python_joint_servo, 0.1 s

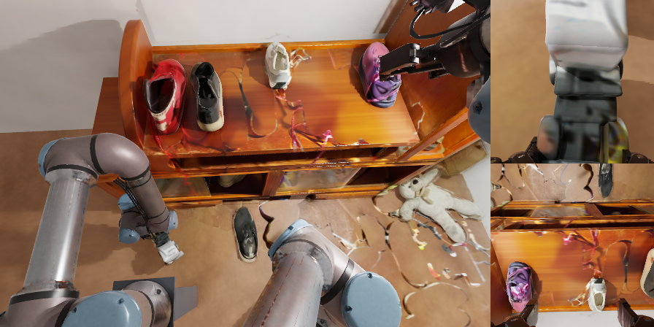R joints 44 -126 110 -95 -70 -40, 378 -319 1081, 48 0 -88, 2 100 1, 87. L joints 96 8 101 -182 -98 -26, 298 381 117, -26 -17 -95, -56 83 1, 78. Camera 66 -3 1420, 41 -5 -91, -7 -100 2
right.servo_j([0.766, -2.193, 1.925, -1.656, -1.225, -0.704])
right.gripper.move(0.087)
left.servo_j([1.676, 0.147, 1.759, -3.183, -1.716, -0.454])
left.gripper.move(0.078)

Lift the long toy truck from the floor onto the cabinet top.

left.servo_j([1.572, -0.115, 2.102, -3.226, -1.655, -0.271])
left.gripper.move(0.038)
